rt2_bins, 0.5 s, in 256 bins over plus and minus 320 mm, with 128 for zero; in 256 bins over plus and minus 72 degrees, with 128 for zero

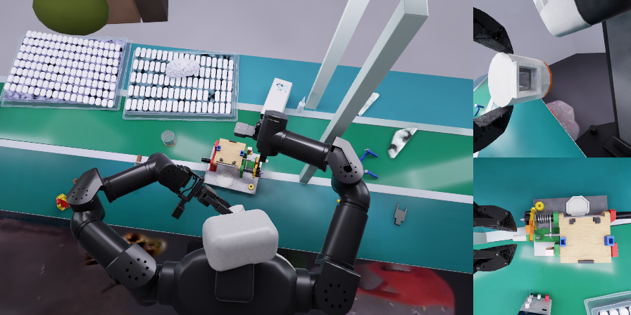R 492 -92 185, 0 2 -100, 98 -21 0, 22. L 226 7 241, -44 -81 -38, 44 17 -88, 87. Camera 49 -5 1389, 34 2 -94, 5 -100 0

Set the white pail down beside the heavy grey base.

0 128 128 128 128 128 128 193 155 160 131 126 184 187 128
